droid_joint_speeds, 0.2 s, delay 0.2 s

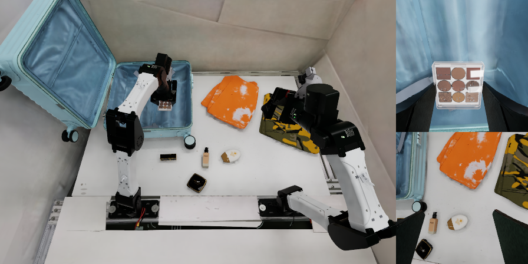R joints 18 54 80 -53 5 22, 252 -227 341, 87 19 -46, 5 -95 -30, 95. L joints -16 120 116 -64 -5 -11, 446 192 143, 39 -1 -92, -6 -100 -1, 62. Camera -195 40 927, 52 0 -85, -1 -100 -1

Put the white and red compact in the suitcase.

[0.00, 0.00, 0.00, 0.00, 0.00, 0.00, 0.00, 0.23, 0.08, -0.23, 0.30, 0.03, 0.07, 0.48]
